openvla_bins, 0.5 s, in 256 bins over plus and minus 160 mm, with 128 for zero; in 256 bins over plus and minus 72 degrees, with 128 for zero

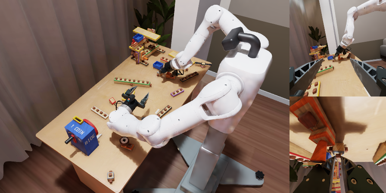R 116 -188 1580, -54 16 83, -66 53 -53, 13. L -18 -33 1277, 52 -66 55, 85 47 -24, 77. Camera 1036, 0 -70 -71

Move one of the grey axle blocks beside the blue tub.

128 128 128 128 128 128 94 128 128 128 128 128 128 243
